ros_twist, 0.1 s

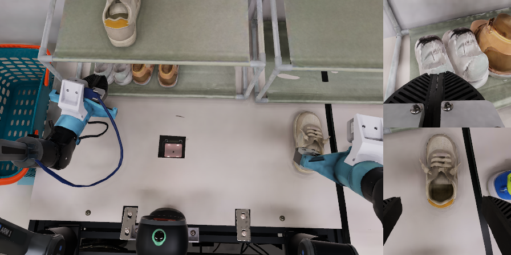R 198 -313 278, 41 -6 -91, -15 -99 0, 96. L 411 235 195, 92 -19 -34, -24 -96 -11, 0. Camera 88 -18 846, 29 0 -96, 3 -100 0

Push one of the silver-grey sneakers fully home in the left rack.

right_twist: {linear: {x: 0.000, y: 0.000, z: 0.000}, angular: {x: 0.00, y: 0.00, z: 0.00}}
right_gripper: {position: 0.096}
left_twist: {linear: {x: -0.066, y: 0.003, z: 0.007}, angular: {x: -0.03, y: 0.10, z: 0.02}}
left_gripper: {position: 0.000}
